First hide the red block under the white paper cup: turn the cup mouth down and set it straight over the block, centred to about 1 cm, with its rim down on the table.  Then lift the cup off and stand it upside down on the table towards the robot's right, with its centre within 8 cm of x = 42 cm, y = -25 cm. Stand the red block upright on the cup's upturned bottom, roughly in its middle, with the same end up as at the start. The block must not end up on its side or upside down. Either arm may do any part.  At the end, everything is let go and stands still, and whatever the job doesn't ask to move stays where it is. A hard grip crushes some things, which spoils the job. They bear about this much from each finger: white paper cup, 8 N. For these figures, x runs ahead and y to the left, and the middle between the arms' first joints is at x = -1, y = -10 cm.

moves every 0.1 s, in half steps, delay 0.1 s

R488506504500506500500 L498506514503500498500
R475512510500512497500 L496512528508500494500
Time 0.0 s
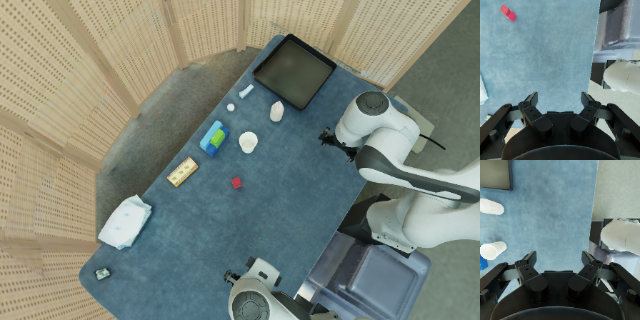C573 R575746326504600497582495443085e667656260 L501740223501600502583500444085e598658155

R440530523501530494500 L490528564519500486500
R410546536499546491500 L487546598529500479500
R375566549497562485500 L478566632538502470500
R350582559494572482500 L470580653540502463500
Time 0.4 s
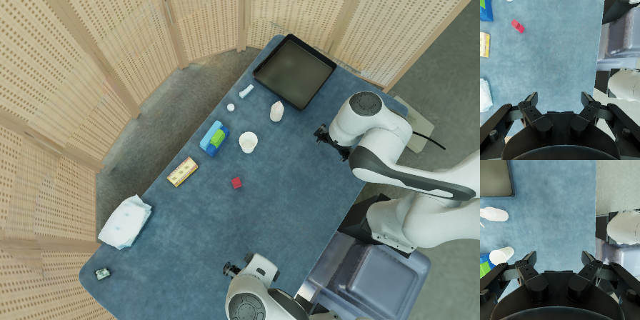C573 R568748329504600499573497432085e661654264 L501741232505599514583504445085e594656157

R336592567493576480500 L464588665542504459500
R328598570491578481500 L459590668542504459500
R328598570494580482500 L455590669542502462500
R330592572497580482500 L452590668540502463500
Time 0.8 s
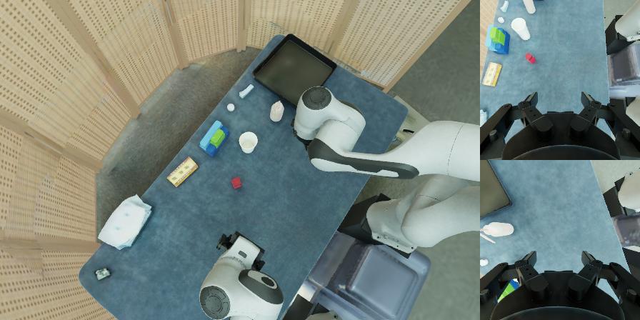C573 R547758337510599497541493409085e635650280 L499751255523589539583503445085e575650167

R332588572501578482500 L454580652536502469500
R336584574503578480500 L456572633533502474500
R340584572505576476500 L466554596523502481500
R340586569507576475500 L474534566515504487500
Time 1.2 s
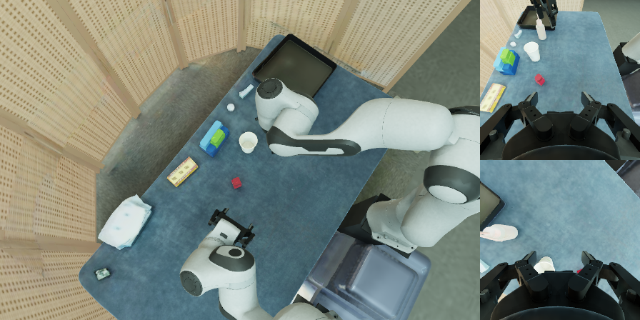C573 R521772348515598491495492400085e607660300 L494763279536574556584501445085e555651186

R352590565508568477500 L483516537509502491500
R364594561509562479500 L491502521506502495500
R400584550507546483500 L495498511506502495500
R431572541507532485500 L499498508505502496500
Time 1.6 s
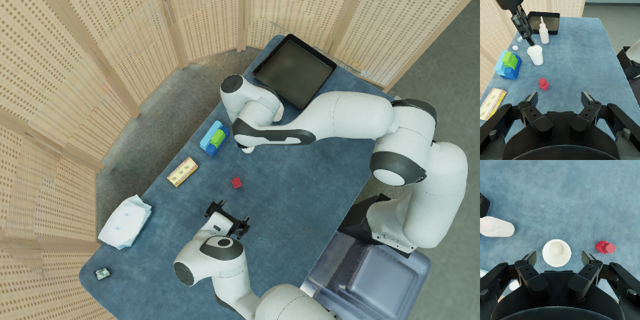C573 R503783354519597488465496406085e590673310 L492765282538573557583500445085e550653192

R461548528505518489500 L499502506504502495500
R481528519503510493500 L499502506
R493510510503506493500 L499504506
R499500506501504494500 L498506504
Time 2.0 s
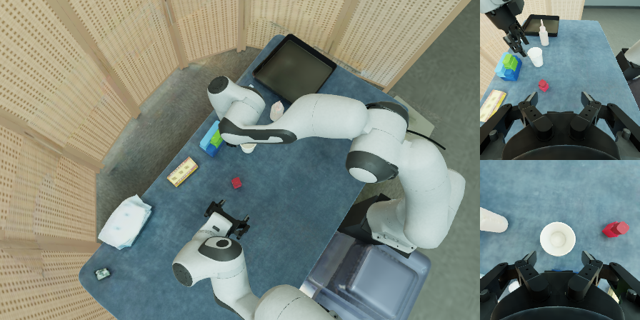C573 R496791358521597488456498410085e582684314 L492764283539571558583500444085e550653192

R502500503501502494500 L498508504
L498506504
R503506500 L500504503
R503506500
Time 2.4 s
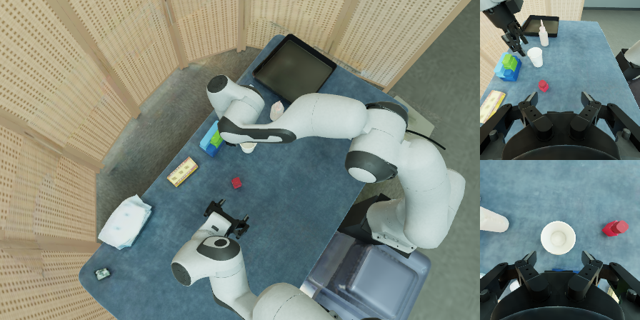C573 R496790358522597487456498410085e582684314 L492766283540571558583499444085e549653194

R501506502
R498506504
R498506504
R498504504
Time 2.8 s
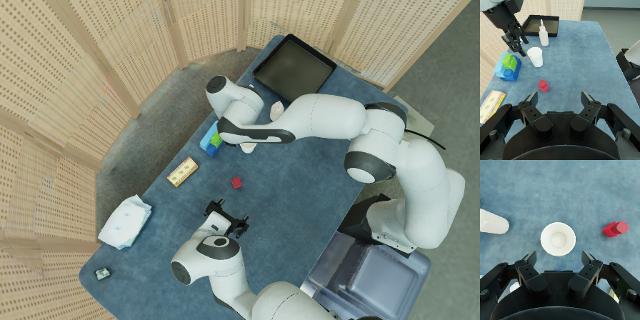C573 R497791358523596487455499411085e581685314 L492766283540571558583499444085e549653194

hold
hold
hold
hold
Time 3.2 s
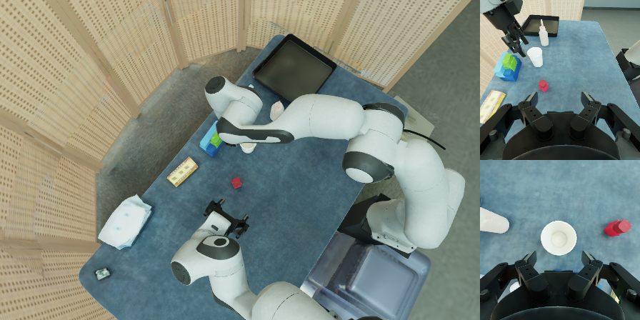C573 R496791359524596488455500411085e581686314 L492766283540571558583499444085e549653194

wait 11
R503506500
R504514499
R506530498
R508548497
R519562491
R523566491
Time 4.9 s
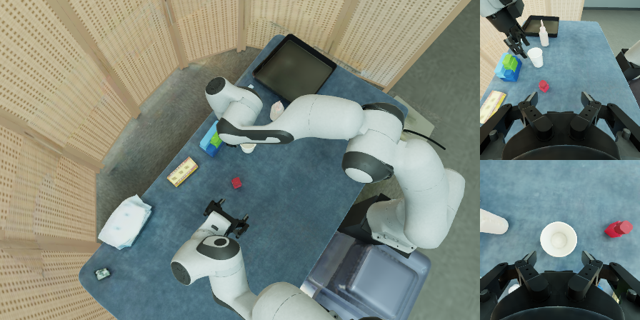C573 R497793358525596487455500411085e580686314 L492765284540571558583500444085e549653194

R525556490
R526540488
R525528490
R525518490
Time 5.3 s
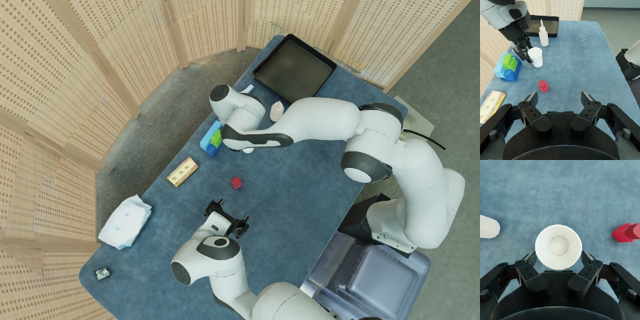C573 R501802356525596487455500411085e580687314 L492765283540571558583499444085e549653194

R525512490
R523506491
R523502491
R523500491
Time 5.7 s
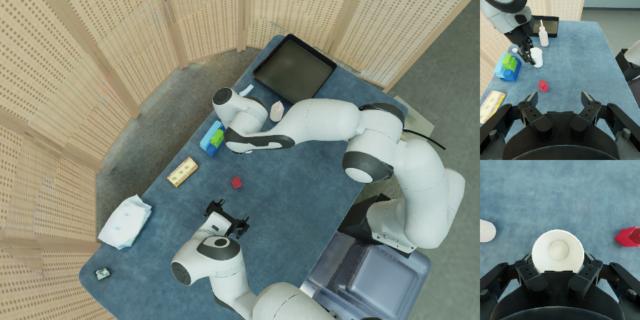C573 R503804355525596487455500411085e581686314 L492765283540571558583499444085e549653194

R523500491
R521500492
R516500495
R512498496
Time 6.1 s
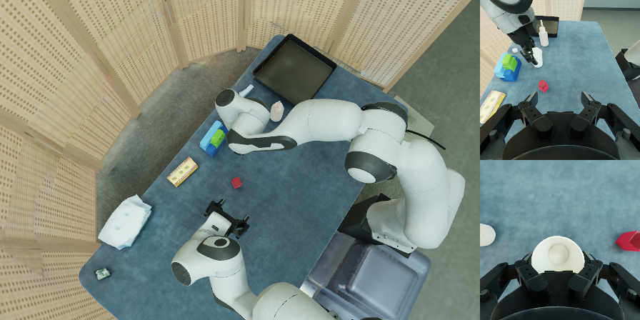C573 R505804354525596487455500411085e582684313 L492765283540571558583499444085e549653194

R509498499
R507498500
R507500500
R509500499
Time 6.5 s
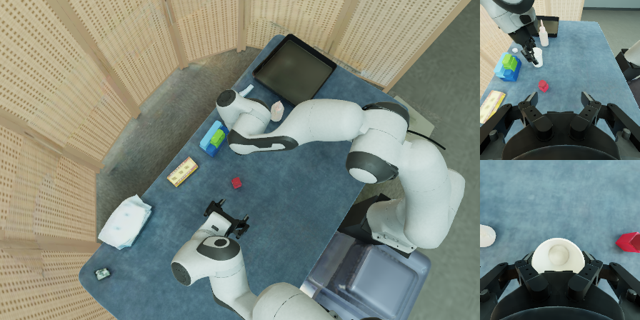C573 R505804354525596488455500411085e582683313 L492765283540571558583499444085e549653194

R506498498
R503498498
hold
hold
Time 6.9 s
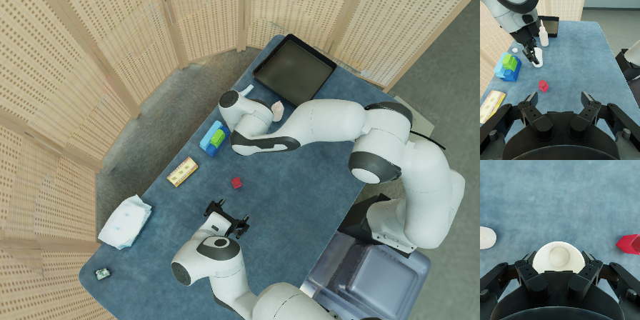C573 R506804354524596488455500411085e583682313 L492765283540571558583499444085e549653194

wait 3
R497502500
R497502500
R497502500
R497502500
R497502500
R497502500
R497502500
R497502500
R497502500
R497502500
R497502500
hold
hold
R498502501500500500481
R498502501500500500481
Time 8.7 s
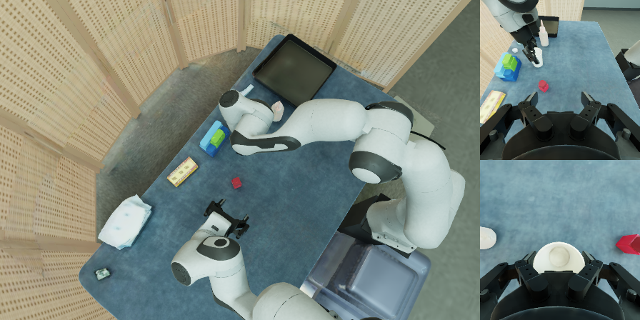C573 R506804354524596488455500411085e583682313 L492765283540571558583499444085e549653194

R497502502500500500482
R497500502500500500495
hold
hold
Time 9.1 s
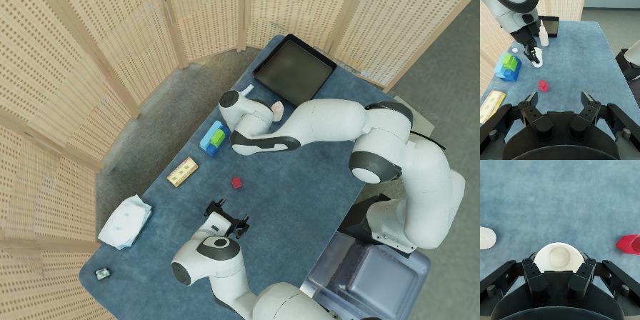C573 R506804354524596488455500411066e583682313 L492765283540571558583499444085e549653194

hold
hold
hold
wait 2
R502492499
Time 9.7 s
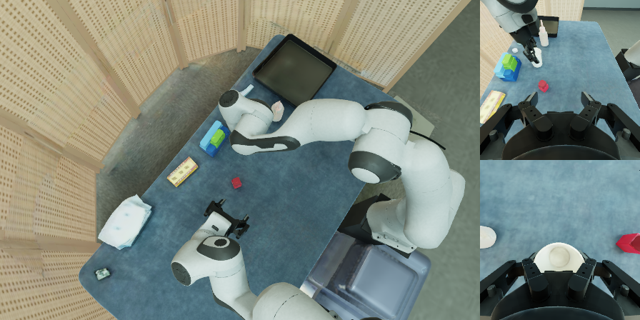C573 R506804354523596488455500411066e583682313 L492765283540571558583499444085e549653194

R502482499
R502456499
R505432496
R507402483490490507500
R512380469479480515500
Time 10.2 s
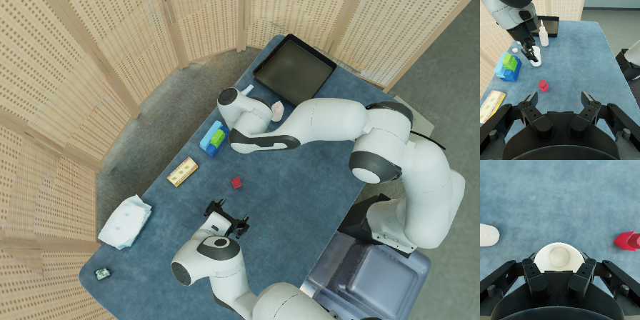C573 R505800355523597488456500410066e584681313 L492765283540571558583500444085e549653194

R519370444463460534500 L501500502
R528368426451444548500 L501502502
R543386409447432563500 L508508511
R552406398447426573500 L511514519
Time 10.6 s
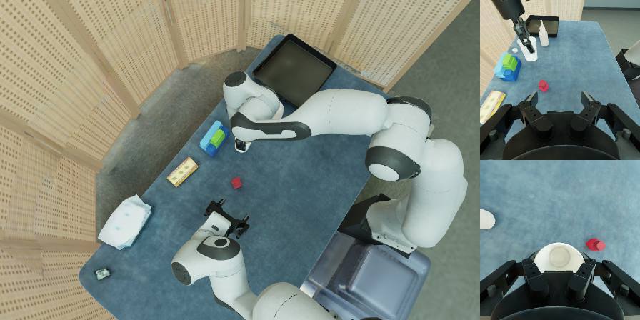C573 R501781347505595469483470406066e594672312 L492765283540571558583500444085e549653194

R554438397456428579500 L522526534
R548470420473450562500 L518524531
R544490418477452566500 L522532541
R537498414480454571500 L524540550
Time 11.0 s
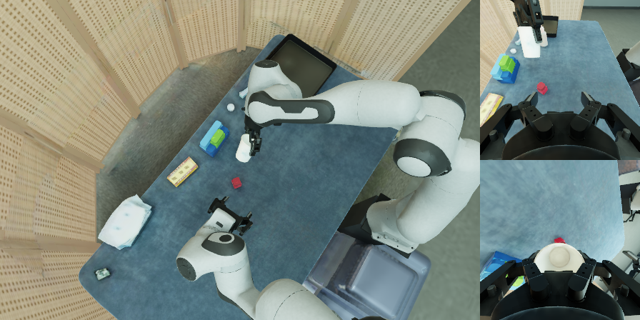C573 R504772337486585449524453415066e604665312 L495767286540571558583500443085e549653195

R532500425486464562500 L516536543
R538502426488464568500 L520542548
R535500443495474551500 L510532537
R537498431495472568500 L513536545
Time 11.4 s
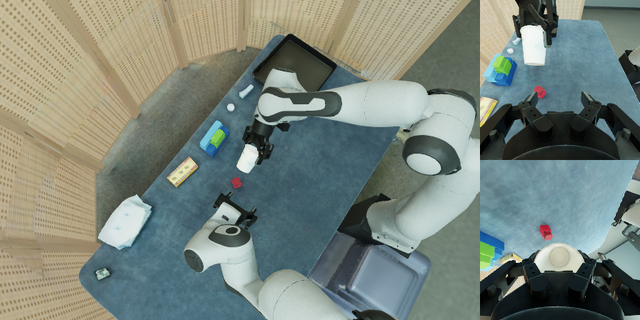C573 R505772327470570435557459429066e608663313 L499771291540571558583499444085e549654198

R536496424494472576500 L516538553
R535496433495478565500 L510532547
R540500436498482558500 L508532546
R537496441500484554500 L506530545
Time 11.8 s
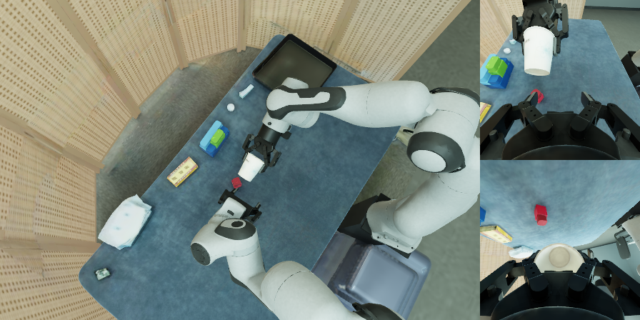C573 R506772320456553428578481440066e611662314 L503774295540571558583498444085e548655201

R531494450501488542500 L498524538
R529496462502492526500 L496520532
R526498471501496512500 L492516526
R524498478 L489512523
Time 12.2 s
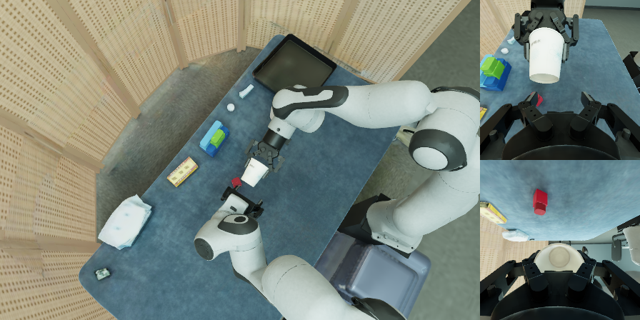C573 R508771315451543425583499445066e612662314 L505777298540571557583498444085e548656203

R522498479 L489512523
R521498482 L491510521
R521498482 L491512519
R521498485 L494510512
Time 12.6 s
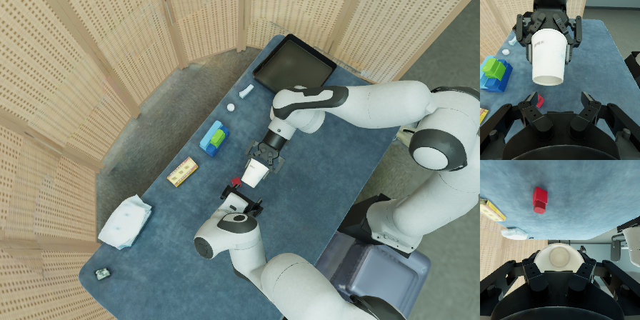C573 R508771314450542424584500445066e613662314 L504777300540571558583499444085e547657204

R519498489 L495506506
R513496493
R505496496 L498496497
L500494497
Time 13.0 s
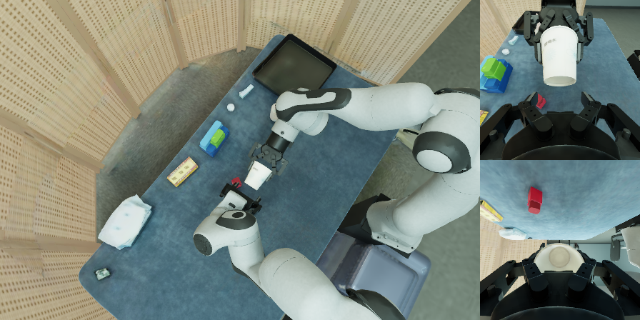C573 R511771312450543424584500445066e614661312 L503779301540571558583499444085e546658206

L502494496
R497502502 L505494496
R497504502 L505494496
R497504502 L505494496
R497504502 L505494496
R497504502 L505494496
R497504502 L505494496
R497504502 L505494496
R497504502 L505494496
R497504502 L505496496
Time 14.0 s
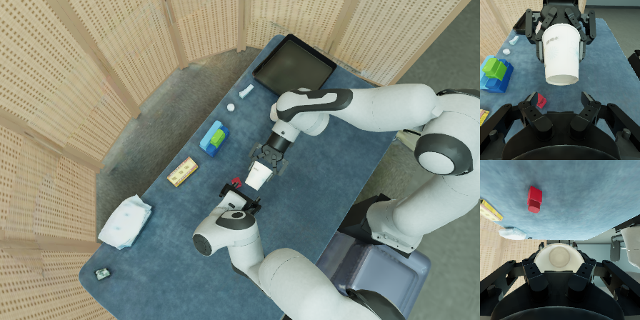C573 R511771312450543425584500445066e614660312 L503779301540571558583500444085e546658206

R497504502 L505498496
R495502504 L505500496
R495500504 L505500496
R495498504
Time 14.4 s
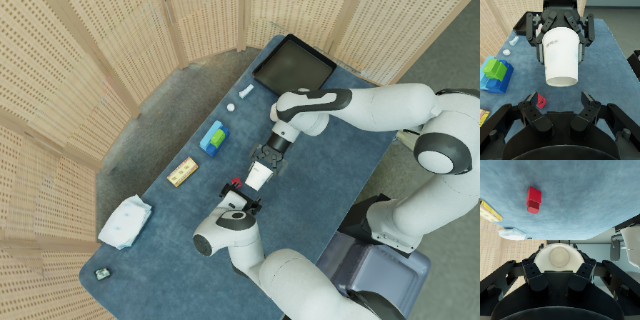C573 R511771312450543424584500445066e614660312 L503778301540571558583500444085e546658206

R495498504
R497498502
hold
L502500506
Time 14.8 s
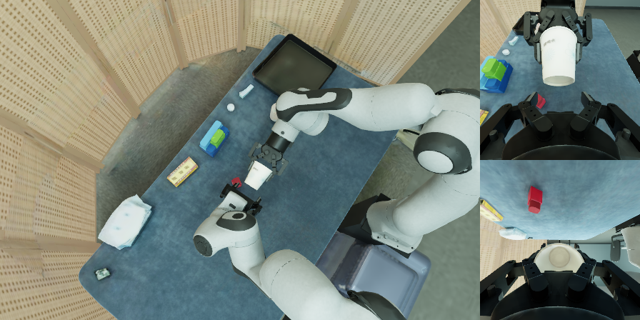C573 R511771312450543424584500445066e614661312 L503778300540571558583499444085e546658205

L504500509
L515502521502498499500
L521504532
L525506538
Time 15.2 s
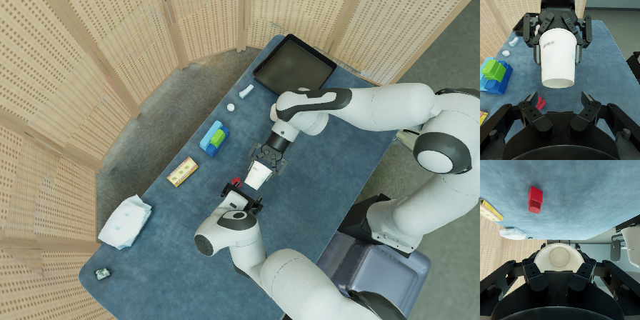C573 R511771312450543424584500445066e614661312 L505778302541569559583499444085e547658206

L525508541
L516510535
L507512530
L496512522
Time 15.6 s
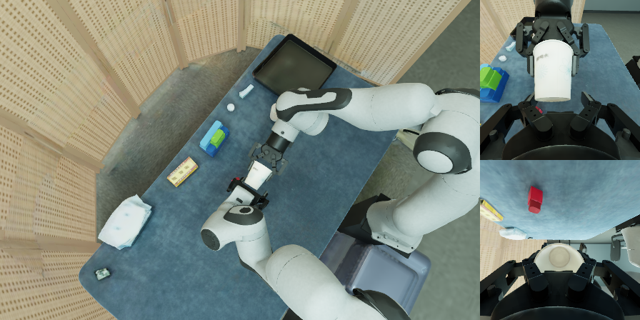C573 R511771312450543424584500445066e614661312 L510777306542569560582499443085e548658206

L490512517
L488512514
L488512514
L489512513
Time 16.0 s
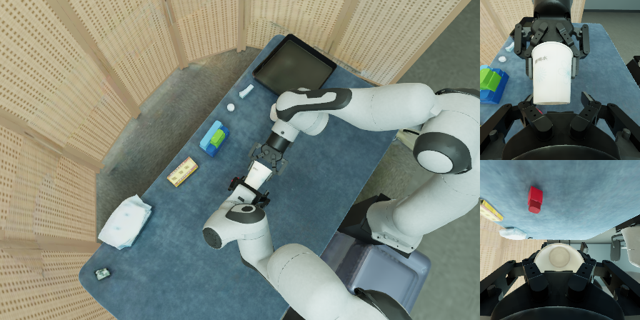C573 R511771312450543424584500445066e614661312 L510777307541569560583500444085e548658207

L491510511
L491510509
L494510505
L494506502
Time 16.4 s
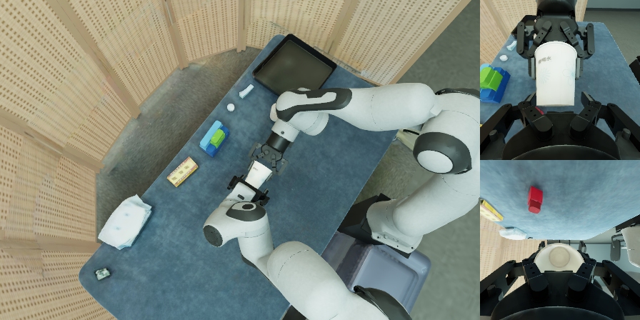C573 R511771312450543424584500445066e614661312 L510778308540570559583500445085e548658208

hold
hold
L500496497
L503496498
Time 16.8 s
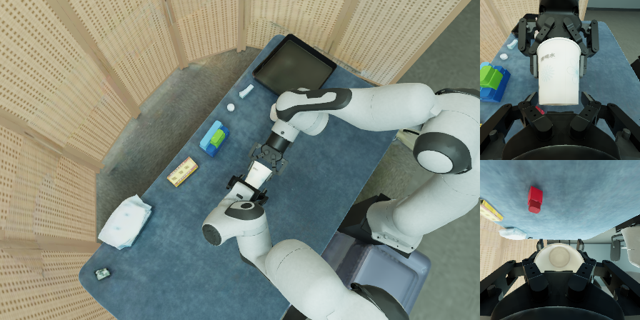C573 R511771312450543424584500445066e614661312 L509779308540570559583499445085e547659209

L503496498
L503496498
L503496498
L502496496
L502496496
L502496496
L502496496
L502496496
L502496496
L502496496
L502496496
L502496496
L502498496
L504498495
L504500495
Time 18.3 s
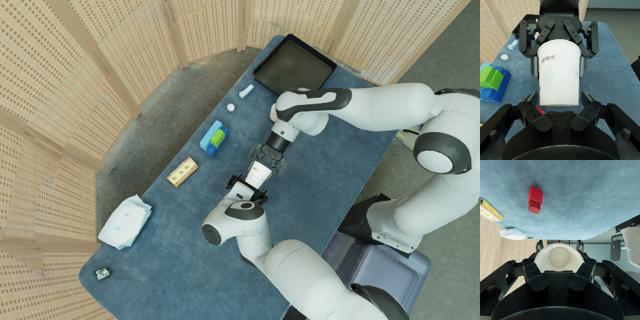C573 R511771312450543424584500445066e614661312 L509779309540570560583500445085e547659209

L504502495
L505502496
L503500498
hold
hold
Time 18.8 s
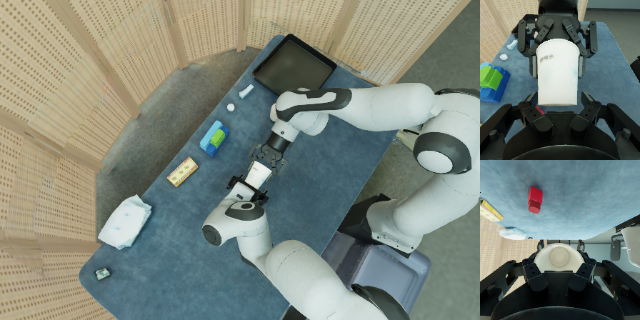C573 R511771312450543424584500445066e614661312 L509779308540570559583499445085e547659208

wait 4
L500502500500500500461
L500502500500500500461
L500502500500500500462
L500502500500500500477
